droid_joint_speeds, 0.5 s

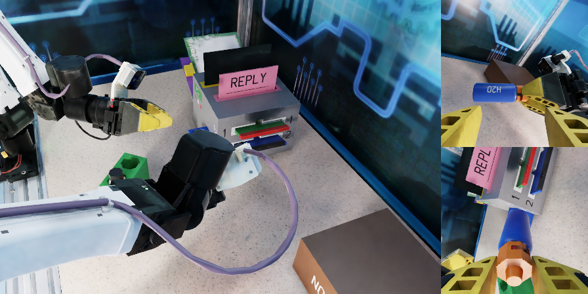R joints 20 79 48 1 -32 42, 342 -81 192, 49 76 -42, 23 -58 -78, 26. L joints -45 80 25 58 -4 -33, 292 23 220, 75 -66 5, -57 -61 55, 53. Camera 160 -514 658, 32 67 -67, 91 -41 3

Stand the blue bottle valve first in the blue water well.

[-0.12, -0.28, -0.74, 1.05, -0.23, -0.80, 1.00, 0.37, 0.13, 0.23, -0.08, 0.81, -1.21, 0.42]
